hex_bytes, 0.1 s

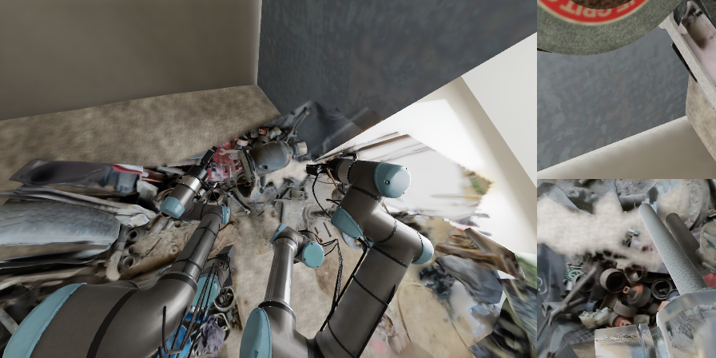R 273 555 220, -12 89 45, -97 -1 -24, 88. L -178 687 310, 33 31 89, -39 91 -17, 87. Camera 1135, 12 96 26, 99 -12 0

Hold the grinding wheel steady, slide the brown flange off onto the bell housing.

80080080080080080000086082C7D186A8207A201A
